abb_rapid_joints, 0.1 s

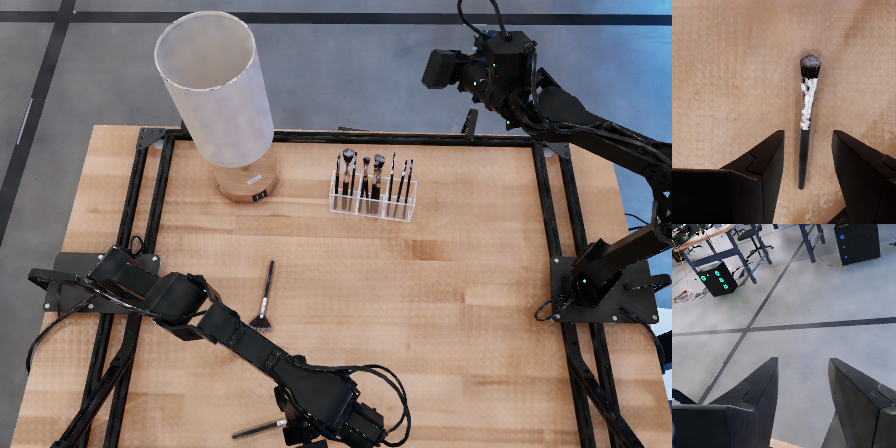R joints -45 85 68 -4 15 30, 359 -158 301, 83 46 -32, 33 -86 -38, 25. L joints -30 141 124 -85 14 -45, -252 115 45, -10 32 -94, -96 -29 0, 25. Camera -326 35 1025, 42 0 -91, 2 -100 1
T_ROB_R: MoveAbsJ [-44.9,84.7,68.2,-3.5,15.2,29.6], vmax, fine, tool0;
T_ROB_R: g_MoveTo 25.0;
T_ROB_L: MoveAbsJ [-29.6,141.4,123.9,-85.3,14.0,-45.4], vmax, fine, tool0;
T_ROB_L: g_MoveTo 24.9;

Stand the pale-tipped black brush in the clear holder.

T_ROB_R: g_MoveTo 25.2;
T_ROB_L: MoveAbsJ [-29.5,142.0,123.8,-85.0,14.1,-45.1], vmax, fine, tool0;
T_ROB_L: g_MoveTo 25.5;
